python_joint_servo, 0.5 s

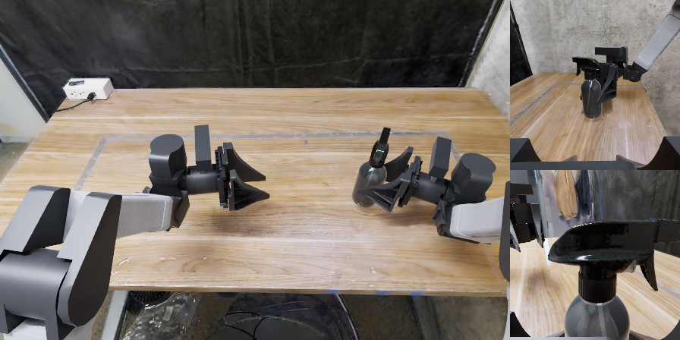R joints -16 134 74 57 -80 -2, 509 -224 78, 44 90 -1, 90 -44 -1, 56. L joints -9 123 71 46 72 7, 457 16 128, 15 -99 -3, -99 -15 -2, 45. Camera 34 19 634, 68 2 -73, 1 -100 -2
right.servo_j([-0.281, 2.338, 1.298, 0.987, -1.400, -0.041])
right.gripper.move(0.056)
left.servo_j([-0.153, 2.147, 1.243, 0.796, 1.261, 0.117])
left.gripper.move(0.045)

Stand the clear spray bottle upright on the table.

right.servo_j([-0.370, 2.396, 1.382, 1.008, -1.321, -0.022])
right.gripper.move(0.016)
left.servo_j([-0.149, 2.136, 1.237, 0.775, 1.282, 0.116])
left.gripper.move(0.046)
